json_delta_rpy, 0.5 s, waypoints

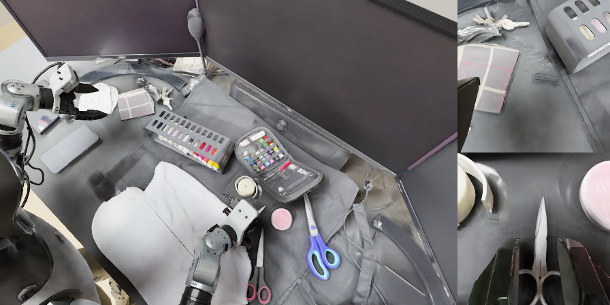R 365 -182 36, 83 -6 -55, -8 -100 0, 21. L 289 282 179, 74 -30 -60, -37 -93 1, 82. Camera 177 -276 781, 33 31 -89, 67 -74 -1

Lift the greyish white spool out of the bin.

{"right": {"position": {"x": -20.1, "y": 4.4, "z": 59.1}, "rotation": {"roll": -0.4, "pitch": 0.2, "yaw": -0.1}, "grip": 0.26}, "left": {"position": {"x": 0.0, "y": 0.1, "z": 0.2}}}
